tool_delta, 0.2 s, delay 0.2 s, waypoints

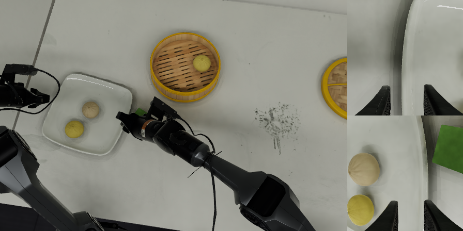R -129 951 333, -55 74 39, 71 66 -25, 20. L -388 957 416, 46 83 32, 88 -38 -28, 25. Camera 1024, 0 94 35, 100 0 0

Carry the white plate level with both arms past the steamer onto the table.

R501490473500499498501 L511497466506502500501
